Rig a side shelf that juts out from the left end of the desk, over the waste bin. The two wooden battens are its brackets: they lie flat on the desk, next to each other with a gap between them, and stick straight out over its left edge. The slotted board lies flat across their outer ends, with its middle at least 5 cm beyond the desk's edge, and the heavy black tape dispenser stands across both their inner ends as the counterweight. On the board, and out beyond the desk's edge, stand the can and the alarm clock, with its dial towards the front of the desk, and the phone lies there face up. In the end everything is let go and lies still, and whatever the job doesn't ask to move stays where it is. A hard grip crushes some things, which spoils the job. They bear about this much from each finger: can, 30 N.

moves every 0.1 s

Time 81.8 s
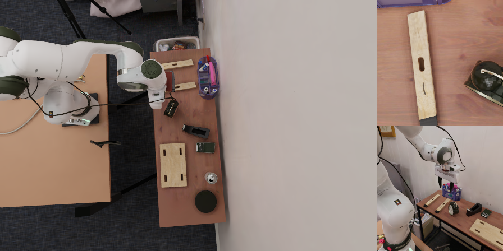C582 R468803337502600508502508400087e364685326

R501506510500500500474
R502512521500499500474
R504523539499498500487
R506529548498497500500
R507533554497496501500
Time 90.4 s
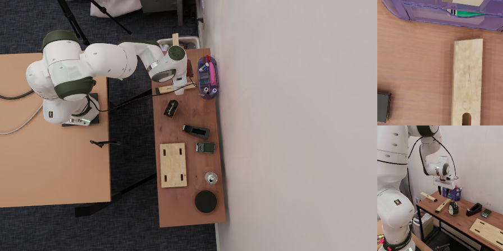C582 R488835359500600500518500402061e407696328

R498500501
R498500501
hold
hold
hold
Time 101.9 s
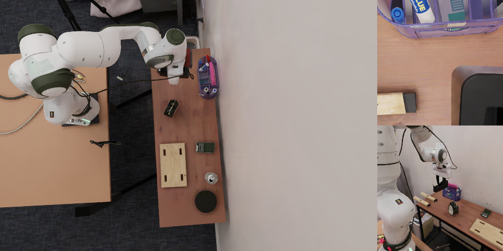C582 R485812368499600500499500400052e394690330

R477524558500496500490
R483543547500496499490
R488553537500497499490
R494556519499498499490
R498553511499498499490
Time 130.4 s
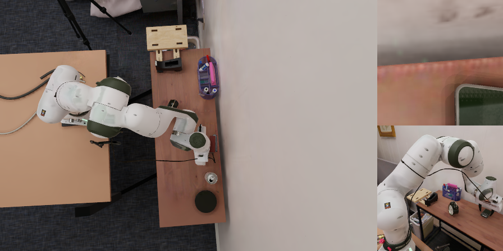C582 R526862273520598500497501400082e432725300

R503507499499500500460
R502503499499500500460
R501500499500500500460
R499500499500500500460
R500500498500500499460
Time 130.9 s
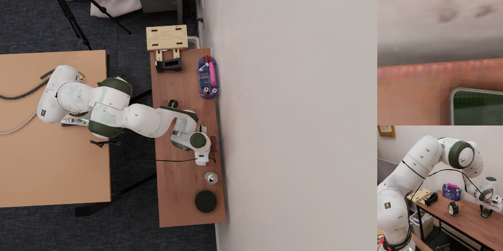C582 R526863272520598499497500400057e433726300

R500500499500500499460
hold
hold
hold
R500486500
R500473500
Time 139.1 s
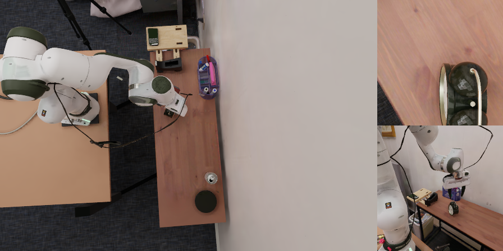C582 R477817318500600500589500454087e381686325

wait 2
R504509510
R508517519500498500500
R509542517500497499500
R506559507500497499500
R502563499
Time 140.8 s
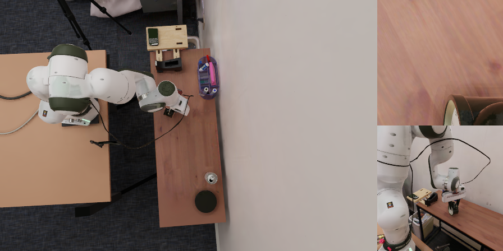C582 R480849324500600500591500457050e407696317

hold
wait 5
R500486501
R500473501
R498452510500497500490
R497444520500495500490
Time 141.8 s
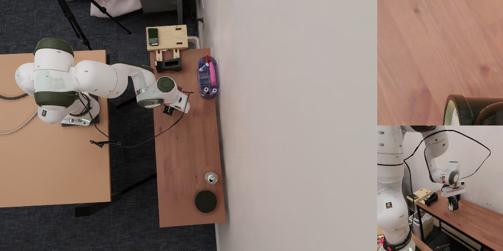C582 R480835327500600500592500460050e398691320

R496452544500492500490
R495465559500490501490
R495484570501489501490
R497489567500489500490
R498495567500489500490
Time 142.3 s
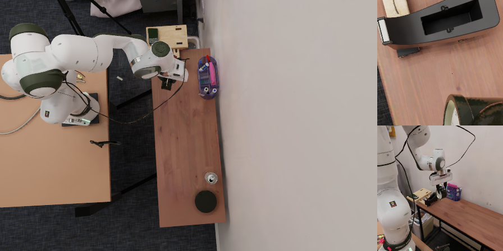C582 R477821359500600500598500480050e387688329

R498499570500488500490
R500500570500488500490
R500500568499489500490
R499499570499490500490
R499500570500492500490
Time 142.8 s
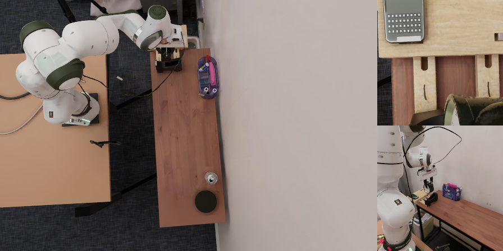C582 R475820397500600500600500502050e398692335

R500504569500495500490
R500508569499496500490
R501518565
R501526559
R504530533
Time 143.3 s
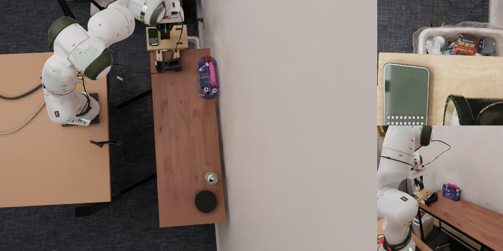C582 R472828430499600500600501507050e414704345

R505528515
R505513501
R503503502
R502499502
hold
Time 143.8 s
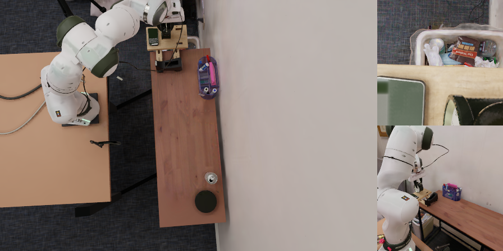C582 R473833432500600500600501507050e418708348

R502501499
hold
hold
hold
R500507500
R500513500
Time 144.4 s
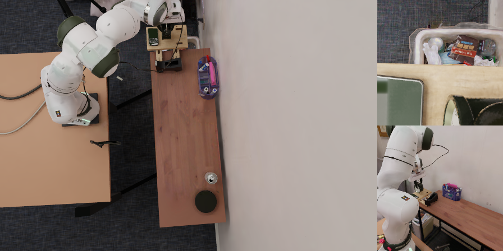C582 R473835432500600500600500507050e418709349

R500514500
R501510500
R501504500
R501503500
R501502500500500500539
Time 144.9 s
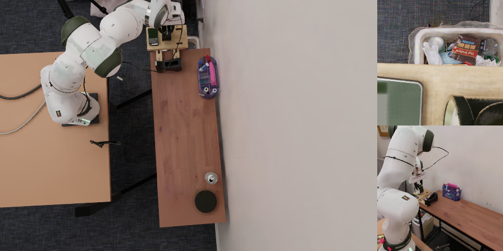C582 R473839432500600500600500507053e420711350

R501501500500500500539
R500500500500500500531
R499501499500500500511
R499502499
hold
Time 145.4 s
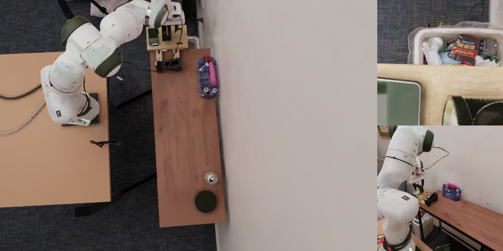C582 R474839432500600500600500507087e420711350

hold
hold
hold
R500486500
R500472500
R499448499500501500500
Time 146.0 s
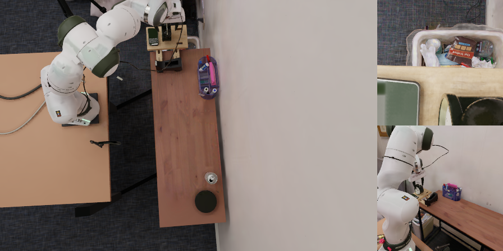C582 R474831432501600500600499506087e417707348

R498436498500502501500
R500437483500505501500
R504445470501507502500
R510465448502509501500
R511479437502510501500
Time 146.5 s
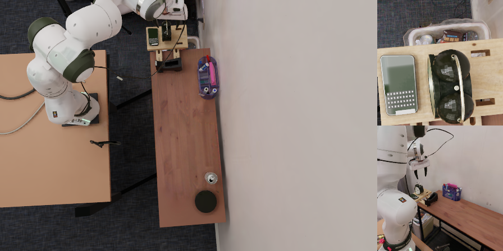C582 R478804417501600501600500493087e401694339

R511494430502511500500
R513499433502512500500
R513504432502514500500
R514506433503515500500
R513506433503515499500
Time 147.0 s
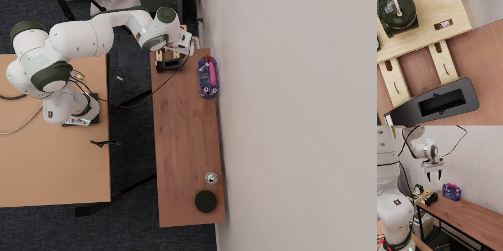C582 R486805380502600504594500466087e389688331

R513506433503515499500
R514506433503516499500
R515506433503517499500
R514506433502517499500
R514505434502517499500
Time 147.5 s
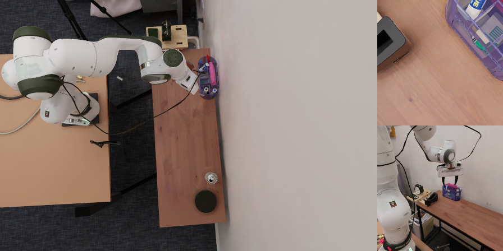C582 R493808343506600507578500438087e387688326

R514506434502518498500
R516507434502518498500
R516508434502517498500
R517506434502517499500
R517505434502517498500
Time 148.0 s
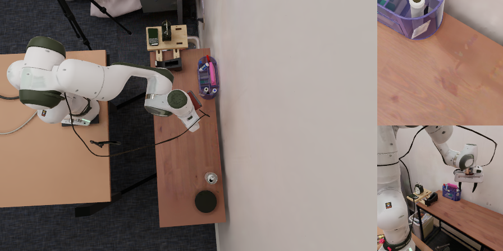C582 R501811306512599507553499415087e393690318

R518506434502516498500
R517507434502515498500
R518507433502515499500
R518506434501514498500
R518505434501513499500
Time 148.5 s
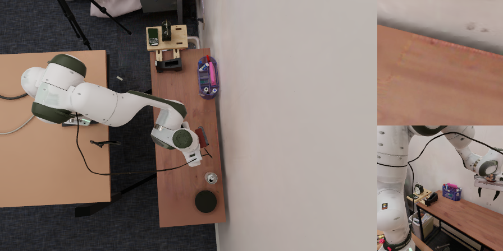C582 R509814270518598504526499403087e403696307

R517506433501512499500
R518506432501511499500
R518506435501509499500
R517505439501507499500
R514503456501505499500
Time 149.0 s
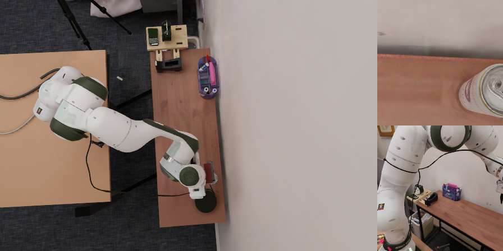C582 R517817235520598501508499400087e414707295

R509503470
R505501490
R502499498
hold
hold
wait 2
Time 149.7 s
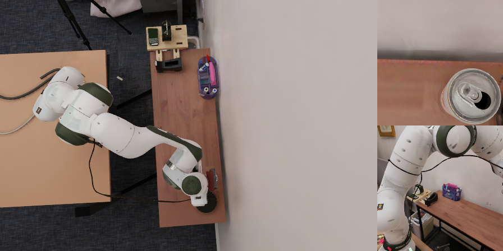C582 R519818230521598501507500400087e417711292

hold
hold
hold
R511505502
R522510503
R530525503
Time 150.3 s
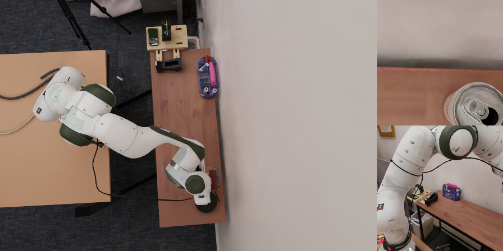C582 R524821232521598502507500400087e419714291

R528536501
R518541499
R512538498
R507526498
R506517498
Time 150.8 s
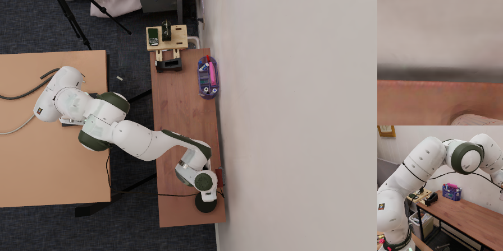C582 R531839232521598502507500400087e428727288

R504506499500501500495
R502501500500501500495
R501499499500500500491
R500500500500500500491
R500500500500500500491
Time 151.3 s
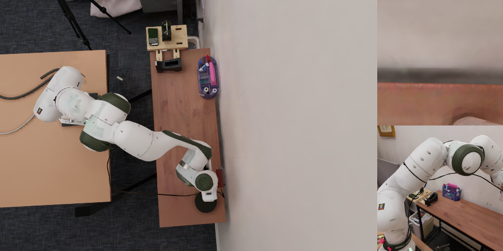C582 R531839232521598502507501400074e428728288

R501500500500500500491
R501500500500500500491
R500500499500500500491
R500501499500500500491
R500501500500500500491
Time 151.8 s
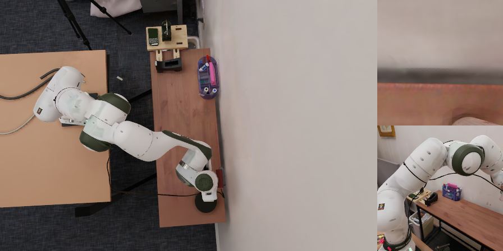C582 R531839232521598502506501400057e428728288

R501501500500500500491
R501500500499500500491
R500500499499500500491
R500500500500500500495
R499500500500500500495
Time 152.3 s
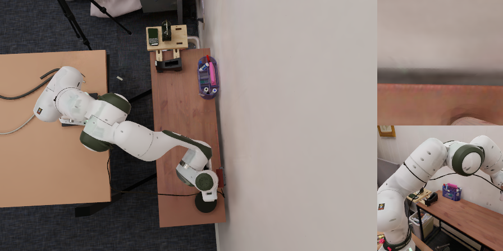C582 R532839232521598502507500400054e428728288

R499500500500500500495
R499500500500500500506
hold
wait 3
R500487500
R500474500
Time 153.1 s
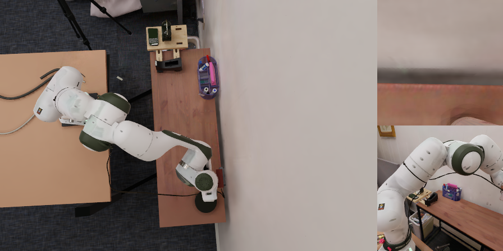C582 R532837232521598501507500400054e427726289

R498452510
R496442519
R491448540500499501500
R487460552
R485476562499498501500
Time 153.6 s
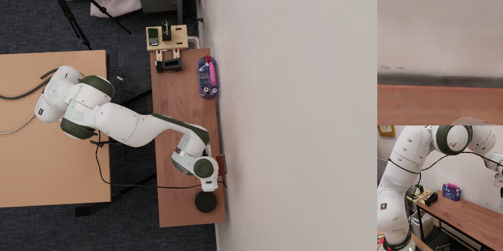C582 R528812250520598503509501400054e418709299

R486481564
R486487565499498500500
R486489565
R485491566500498499500
R485490565
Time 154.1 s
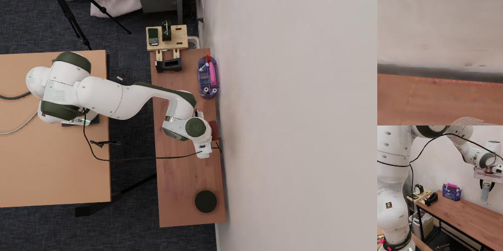C582 R521805286520598504513501401054e406696312

R486491566499498500500
R487491566499497500500
R487491566
R486490564499498500500
R487490565499497500500
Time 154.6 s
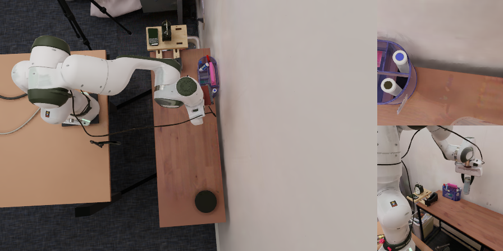C582 R514801322520598505518501402054e395690321

R488490566
R487490564499498500500
R486490564499497500500
R487490566499498500500
R488490565499498500500
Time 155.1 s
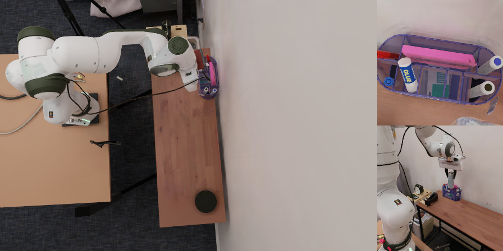C582 R507796358520598506523501403054e391689327

R489490565499498500500
R489489566499498500500
R489491566499498500500
R490491567499498500500
R490492566499498500500
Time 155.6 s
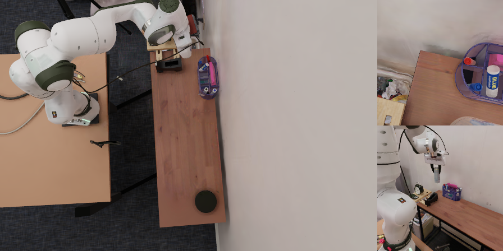C582 R499791393519598506528501404054e393690334

R491493566499498500500
R490504565
R491513564500499499500
R493534555
R496546547500499499500
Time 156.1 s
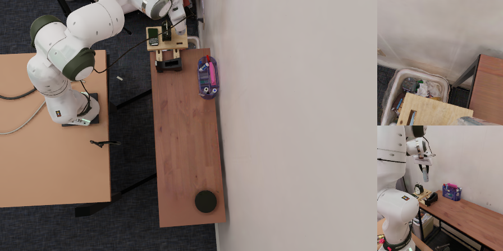C582 R492800426519598507531501405054e404697343

R500556529
R503557519500499499500
R504543507
R503529504
R503509502
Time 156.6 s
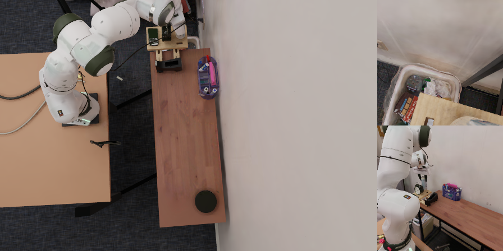C582 R492824433519598507532501405054e415706349

R502500502
R503498501
R503498500
R502498500
hold
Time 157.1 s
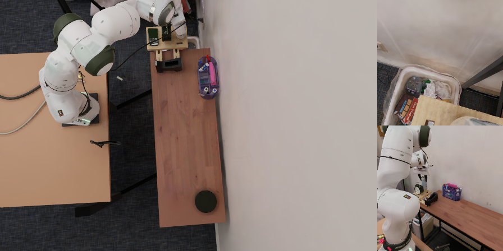C582 R492824433519598507532500405054e415707350

hold
hold
R500506500
R500513500
R500515500
R501512500
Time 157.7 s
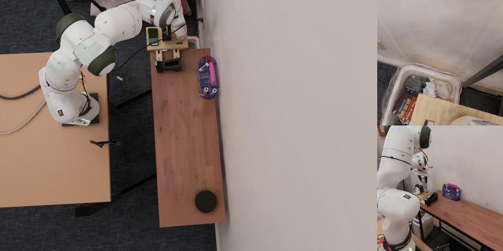C582 R492828433519598507532500405054e417708350

R500505500
R500503501
R500503501500499500524
R501503500500499500524
R501502500500500500513
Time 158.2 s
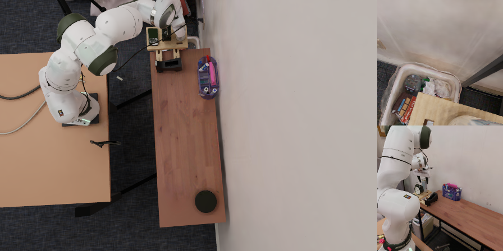C582 R492829432519598506532500405077e417708351

hold
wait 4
R498489500
R495478499
R489459496
R483450493
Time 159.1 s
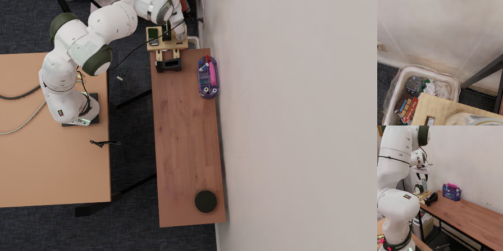C582 R490818432520598507532500405077e411703348

R470451486
R459458480
R451472476
R452479476
R463490482
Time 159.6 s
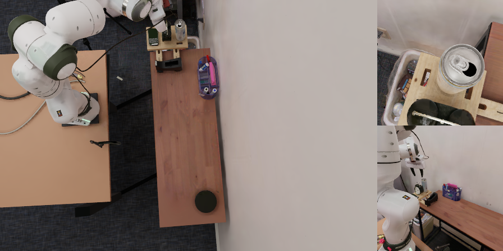C582 R470800423520598506532500405077e389690340

R475494487
R490499494
R497501498
hold
hold
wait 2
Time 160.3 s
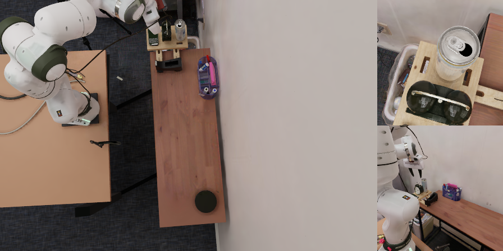C582 R466799421520598507532500405077e384688338

hold
hold
hold
hold
hold
